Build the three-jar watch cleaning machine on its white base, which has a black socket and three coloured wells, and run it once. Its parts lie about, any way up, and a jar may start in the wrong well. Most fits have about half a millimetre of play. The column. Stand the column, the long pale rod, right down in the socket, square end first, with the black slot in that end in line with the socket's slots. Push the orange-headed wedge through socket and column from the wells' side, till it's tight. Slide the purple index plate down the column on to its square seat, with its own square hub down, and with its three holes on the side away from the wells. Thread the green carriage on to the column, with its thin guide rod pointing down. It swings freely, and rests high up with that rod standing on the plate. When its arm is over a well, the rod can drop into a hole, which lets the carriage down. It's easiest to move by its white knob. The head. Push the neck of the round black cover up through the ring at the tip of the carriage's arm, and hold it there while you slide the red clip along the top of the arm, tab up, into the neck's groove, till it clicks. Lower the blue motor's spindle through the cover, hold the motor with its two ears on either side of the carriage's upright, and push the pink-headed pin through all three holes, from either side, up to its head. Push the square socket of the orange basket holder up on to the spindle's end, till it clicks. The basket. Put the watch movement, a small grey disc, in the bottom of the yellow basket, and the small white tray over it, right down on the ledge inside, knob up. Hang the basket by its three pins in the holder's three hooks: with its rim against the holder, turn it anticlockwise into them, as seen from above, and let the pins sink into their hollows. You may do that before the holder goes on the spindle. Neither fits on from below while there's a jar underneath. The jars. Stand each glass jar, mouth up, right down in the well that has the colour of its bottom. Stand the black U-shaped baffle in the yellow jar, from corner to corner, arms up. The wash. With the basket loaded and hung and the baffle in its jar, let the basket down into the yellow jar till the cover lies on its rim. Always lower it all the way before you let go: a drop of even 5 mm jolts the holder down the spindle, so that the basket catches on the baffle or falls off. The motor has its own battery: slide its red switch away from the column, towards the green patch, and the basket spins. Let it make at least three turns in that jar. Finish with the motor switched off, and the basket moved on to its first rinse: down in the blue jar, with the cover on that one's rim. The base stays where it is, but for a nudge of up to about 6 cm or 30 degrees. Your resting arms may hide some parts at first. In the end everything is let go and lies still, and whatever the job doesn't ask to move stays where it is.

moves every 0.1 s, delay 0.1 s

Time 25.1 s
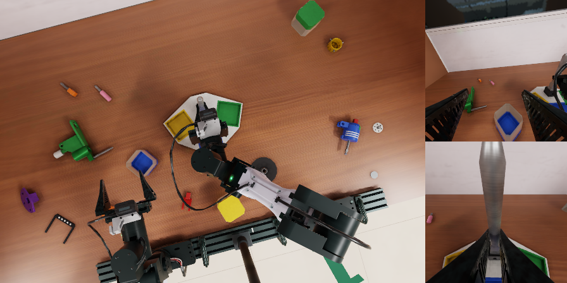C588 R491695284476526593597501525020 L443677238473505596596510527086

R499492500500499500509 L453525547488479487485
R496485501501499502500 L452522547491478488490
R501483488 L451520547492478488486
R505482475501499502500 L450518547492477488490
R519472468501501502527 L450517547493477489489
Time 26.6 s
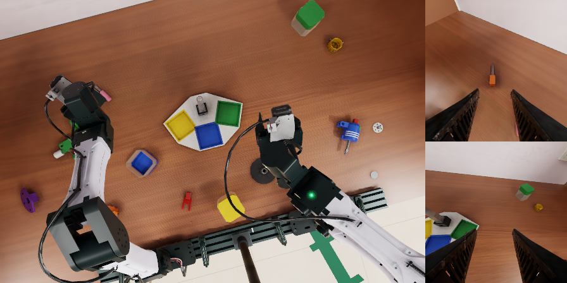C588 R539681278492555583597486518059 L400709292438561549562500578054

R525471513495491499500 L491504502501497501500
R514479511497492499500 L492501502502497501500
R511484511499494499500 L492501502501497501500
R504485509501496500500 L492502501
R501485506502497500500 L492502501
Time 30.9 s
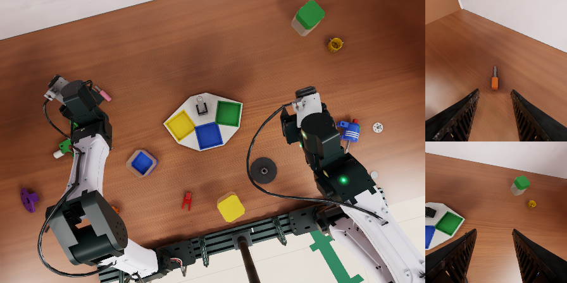C588 R551680283491566574595484526059 L398710293436561548560500580054

R500504499
R500504499
R499496500500499501500
R498488501501499502500
R499486502502499501500
R501484505504500501500
R502488504503501501500
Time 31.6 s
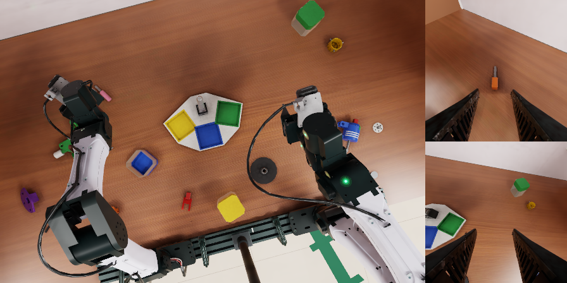C588 R550678283490566574595485526059 L398710293436561548560500580054

R501491502
R500492502
R501493502
R501493502
R501493502
R501493502
R501493502
R501493502
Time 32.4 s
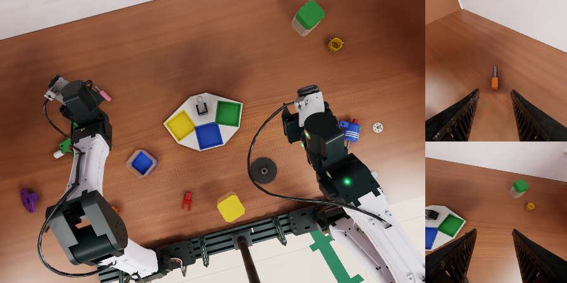C588 R550677283490565575595485526059 L398710293436561548560500580054

R501494501
R501497500
hold
hold
hold
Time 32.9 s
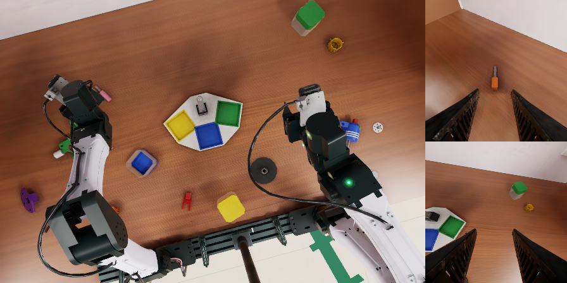C588 R550675284490564576595485526059 L398710293436561548560500580054

L494510504500500500485
L488521508501500500485
L487525508500500500493
L490525506
L495515507
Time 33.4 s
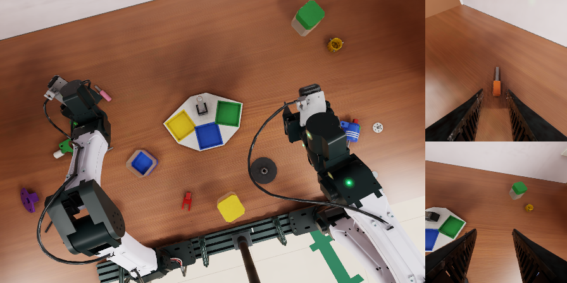C588 R550675284490564576595485526059 L394717294435561546558500581039

L498508507501503501500
L500503505501503501500
L502502504
L502501503
L502501503
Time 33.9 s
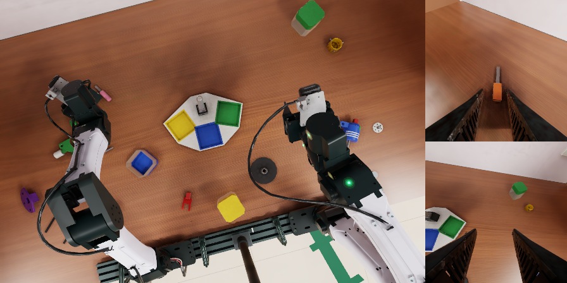C588 R551675284490564576595485526059 L392720295435560547558500581039

L502501503
L502501503
L502500503
L502500503
L502500503
L502500503
L502500503
L502500503
L502500502
L502500501
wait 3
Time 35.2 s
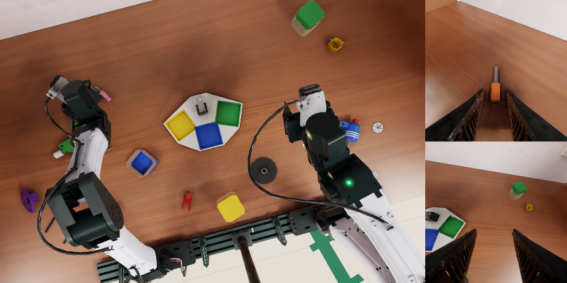C588 R551675284490564576595485526059 L392720296436560548560500580039

L501500500500500499467
L501500500500500499467
L500500500500500500487
L500500500500500500495
L500500500500500500495
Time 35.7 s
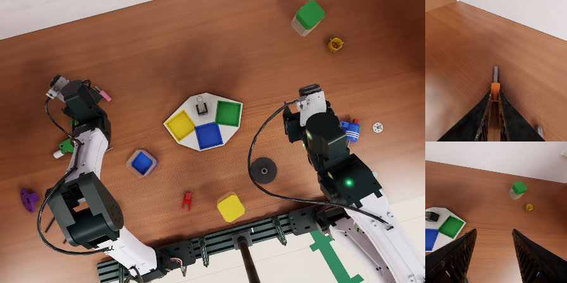C588 R551675284490564576595485526059 L393720296436560548560500580013

L500499500500500500495
L500484500501500500490
L500468501502500501490
L510462495501501500490
L520457489500503500490
L539455483504505501490
L554460477506507502490
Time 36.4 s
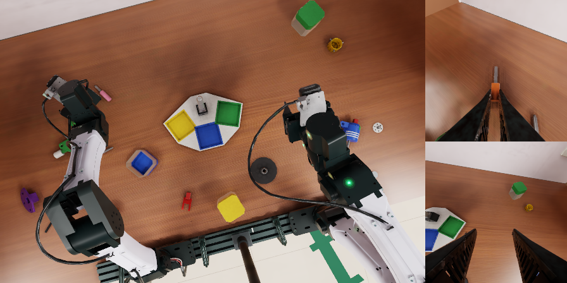C588 R551675284490564576595485526059 L394715293437562547560501580013

L569468475506510502490
L571472473505510502490
L567473470505509502490
L563472469505508502490
L562473468505507502490
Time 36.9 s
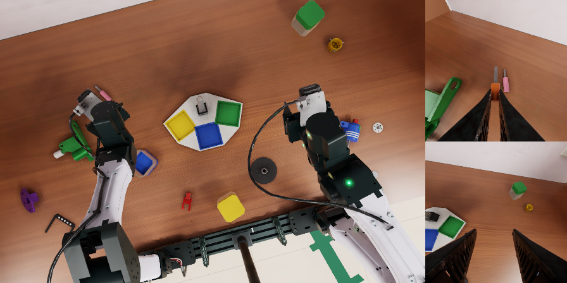C588 R551675284490564576595485526060 L420706283444559558572500569013

L562475467504507502490
L562478465504507502490
L560479464504507501490
L558479464504506501490
L557479465505505501490
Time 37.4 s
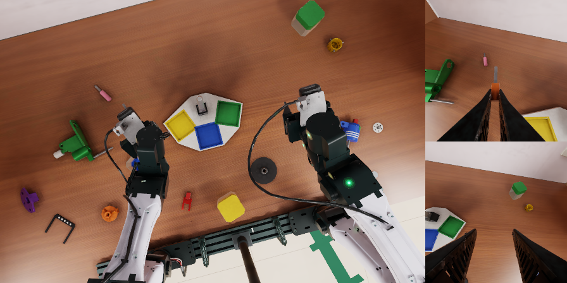C588 R551675284490564576595485526060 L448698272453556568583500556013

L557483467506506502490
L556489467506506502490
L552510470504506502490
L549529474502506502490
L543543478501506503490
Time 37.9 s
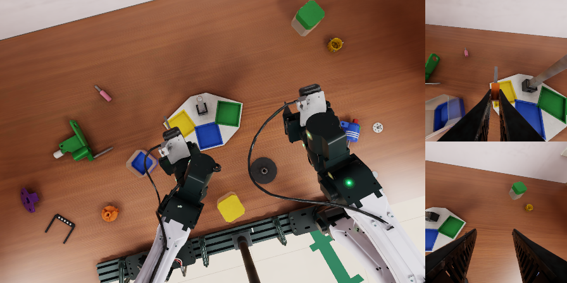C588 R551675284490564576595485526060 L475695262465552578591499542013

L540552480500507503490
L534548481500507503490
L531543482500506503490
L523528495501505502490
L517515507502503501490
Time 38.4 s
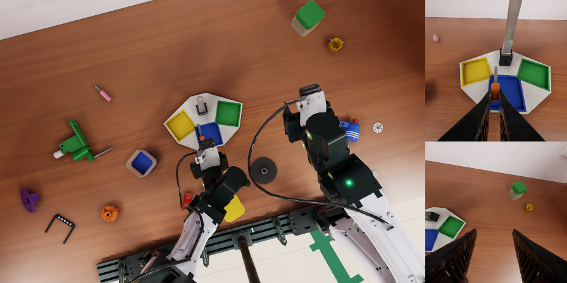C588 R551675284490564576595485526060 L494714258476550583596499528013

L507504513
L504498516
L500496511
L498498505
hold
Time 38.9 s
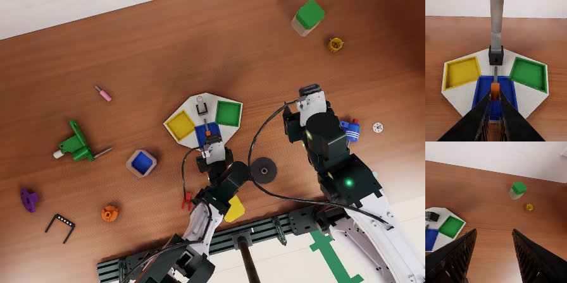C588 R551675284490564576595485526060 L497716263478549584597499526013

hold
L500498500
L500498500
L500498500
L500498500
L500498501
L500498500
L499498500
L499498500
L499498500
L499498503499500500490
L498499505498500500490
L497498508497499500490
L497498509497499499490
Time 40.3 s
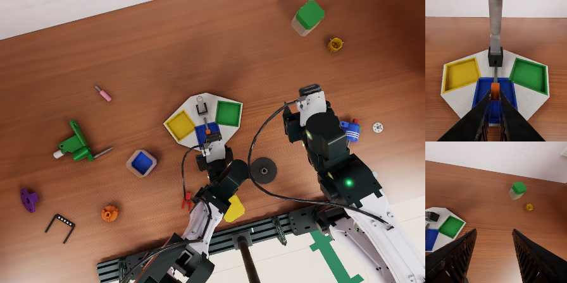C588 R551675284490564576595485526060 L497716264478550584597500526013

L499498507
L500500503
hold
L499502499
hold
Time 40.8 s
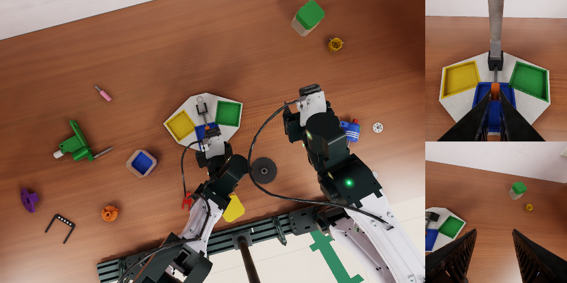C588 R551675284490564576595485526060 L496715266477551583596499527013

L499502499
L499502499
L499502499
hold
hold
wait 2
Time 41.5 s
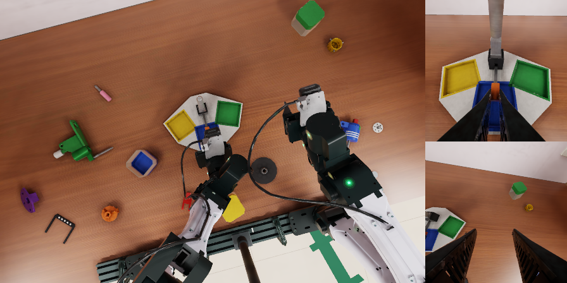C588 R551675284490564576595485526060 L496716266478552582596499527013

hold
L499500501
L498501501499500500490
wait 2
L501498504
L501498506501501500490
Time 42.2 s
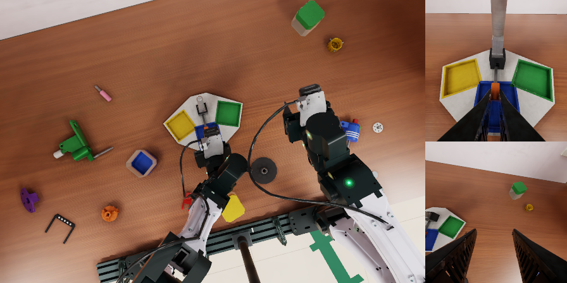C588 R551675284490564576595485525060 L496716266477553582596500527013

L500498509
L498499511
L498501509
L499503504
L499504500
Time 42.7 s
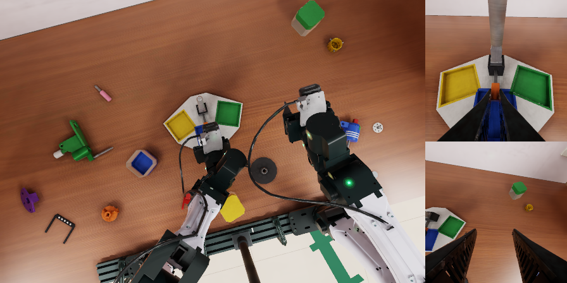C588 R551675284490564576595485525060 L495715269478552582596499527013

L500504500
L499504500
L499504500
L500504499
L500504499
L500504499
L500504499
L500504499
L500504499
L499503499
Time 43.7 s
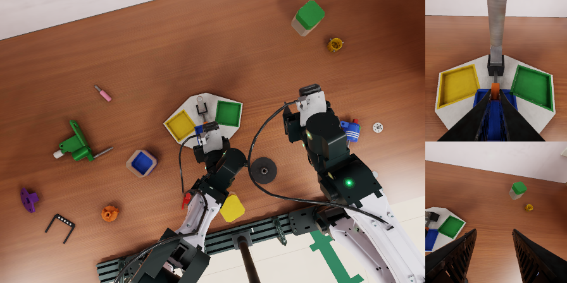C588 R551675284490564576595485525060 L495716269478552583596499526013

L499502499
L499502499
L499502499
L499502498
L499502499
L499502498
L500502499
L499502499
L499502499
L499501504
L498500510
L497500513
L497500513
L498501508
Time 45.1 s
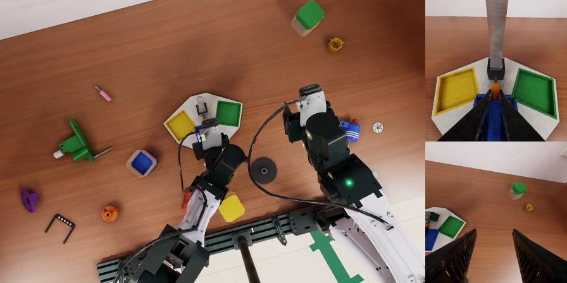C588 R551675284490564576595485525060 L494716272478552583596499526013

L499502504
L499502502
L499502501
L499502501
L499502501
L499502501
L499502501
L499502501
L499502501
hold
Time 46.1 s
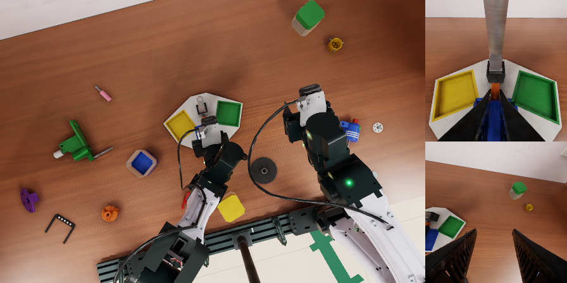C588 R551675284490564576595485525060 L494716273478552583597499526013

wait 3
L500501502
L500500503
L499500504
L499500505
L499499498500499500519
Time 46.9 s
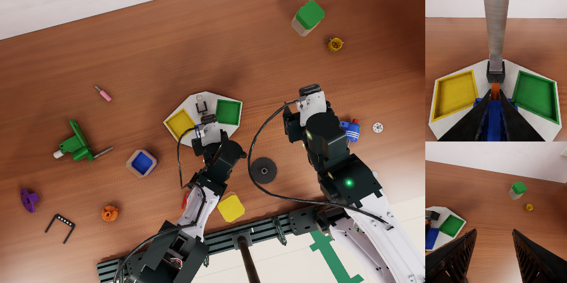C588 R551675284490564576595485525060 L494716274478552583597499526013

L498498490500499500519
L498498488501498500514
L499497487
L502488479
L505479471502500500500
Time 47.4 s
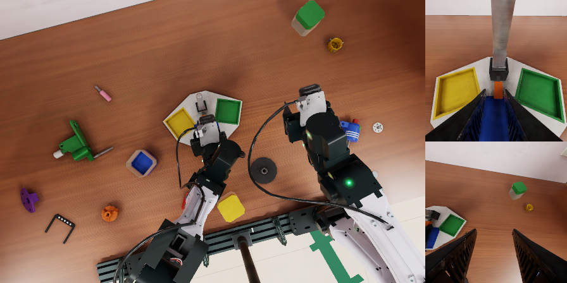C588 R551675284490564576595485525060 L493717273477553582596500527030

L506457472502509500540
L506439479503517499540
L507431486504526499540
L508435488503532500525
L504459489502536502513
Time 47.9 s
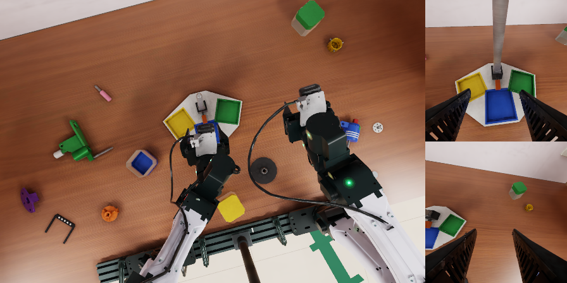C588 R551675284490564576595485525060 L493699267491553584599498512087

L504477491503539502500
L501506491502541502500
L502523491501543502500
L503522495503544501500
L506517499506546501500
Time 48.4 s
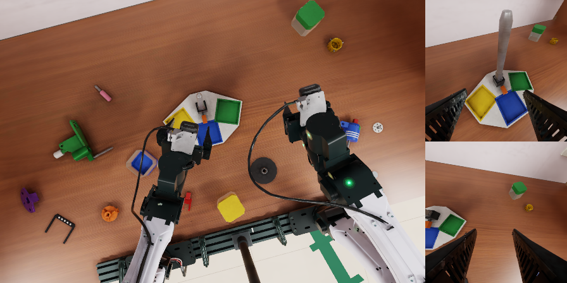C588 R551675284490564576595485525060 L484695270524550583596498474094

L506514497508546499500
L507511497510547498500
L506506498512545498500
L505505497513544497500
L511502500514538497500
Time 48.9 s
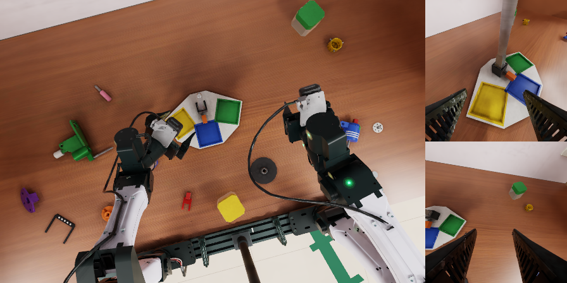C588 R551675284490564576595485525060 L477708272560550563574494434094

L515500504516532497500
L522496504514523498500
L524495504511515499500
L520493501507509499500
L516492500504506499500
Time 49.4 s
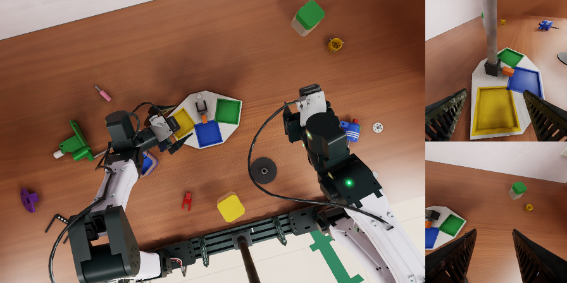C588 R551675284490564576595485525060 L478712275576543548553500415094

L515492499503505499500
L515492499502505499500
L515493498502505499500
L515493498502505499500
L515494497502505499500
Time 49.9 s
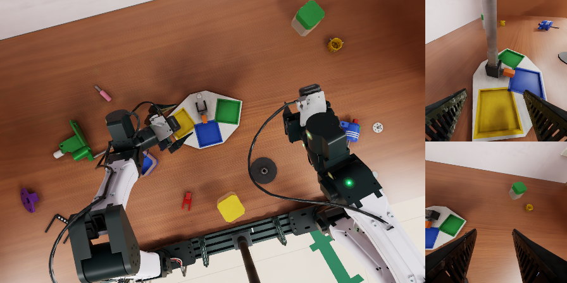C588 R551675284490564576595485525060 L479712276577542548553502415094

L515494497502505499500
L515494497501505499500
L515494497501504499500
L515494498501504499500
L515494497501504499500
L514494497501504499500
L514494497501504499500
L514494497501504499500
L514494497501504499500
L519492496502506498500
L520490496502506498500
L514491497502504498500
L508492498501502498500
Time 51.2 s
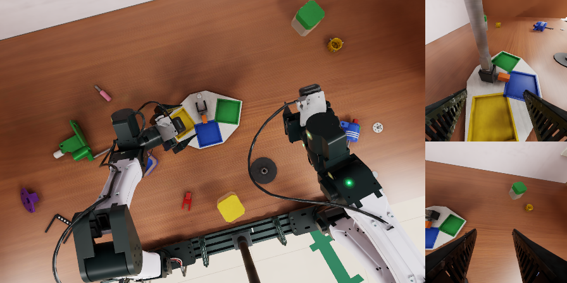C588 R551675284490564576595485525060 L483711275579541545549502413094

L501495499500500499500
L496497500500499500500
L496498500
L498497500
L499497500
L499497500
L499497500
L498497500
L499497500
L498497501
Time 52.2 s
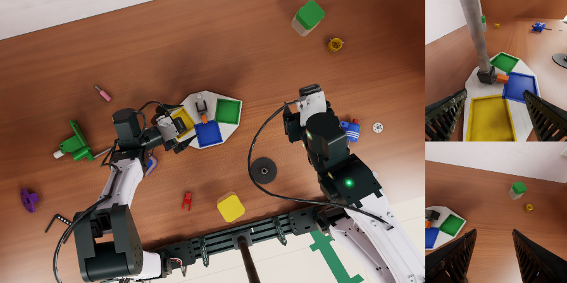C588 R551675284490564576595485525060 L484711275580541545548502412094

L498497501
L499497501
L499497501
L498497501
L498497501
L509500508501499500496
L519504516
L521509516
L522515511496499500500
L515513510496497501500
